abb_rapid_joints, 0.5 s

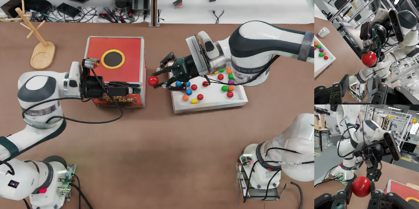R joints 55 -26 -4 -141 88 136 -121, 242 -9 478, -16 94 -32, 95 24 22, 34. L joints -27 -37 -20 -155 -114 122 68, 226 55 455, -4 -99 -14, -62 -8 78, 51. Camera -73 23 1027, 38 -5 -92, -9 -100 2
T_ROB_R: MoveAbsJ [55.4,-26.2,-3.8,-140.8,88.0,136.3,-121.1], vmax, fine, tool0;
T_ROB_R: g_MoveTo 34.2;
T_ROB_L: MoveAbsJ [-26.6,-36.8,-20.3,-155.1,-113.6,122.4,68.3], vmax, fine, tool0;
T_ROB_L: g_MoveTo 51.4;

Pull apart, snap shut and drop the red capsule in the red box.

T_ROB_R: MoveAbsJ [56.2,-23.4,-8.0,-141.0,93.4,127.9,-136.3], vmax, fine, tool0;
T_ROB_R: g_MoveTo 0.0;
T_ROB_L: MoveAbsJ [-28.9,-31.1,-21.1,-152.3,-127.1,122.8,60.5], vmax, fine, tool0;
T_ROB_L: g_MoveTo 51.8;
